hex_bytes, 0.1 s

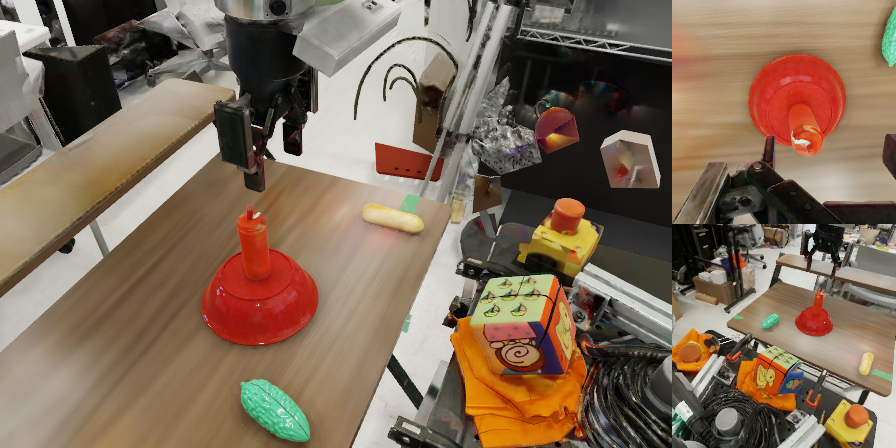R -65 337 495, -2 100 -2, -45 -3 -89, 76. Camera 570, 0 64 77, 100 0 0

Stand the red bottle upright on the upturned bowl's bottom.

81E7FE7F4800800800224
